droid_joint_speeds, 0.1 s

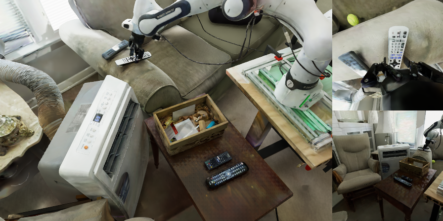R joints -63 74 21 -53 -7 135 -56, 545 -607 144, 29 2 -96, -8 100 0, 67. Camera 806 404 1023, -25 -55 -80, -91 42 0

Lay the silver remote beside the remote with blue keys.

[0.02, 0.02, -0.01, 0.06, -0.01, -0.06, 0.02, 0.71]
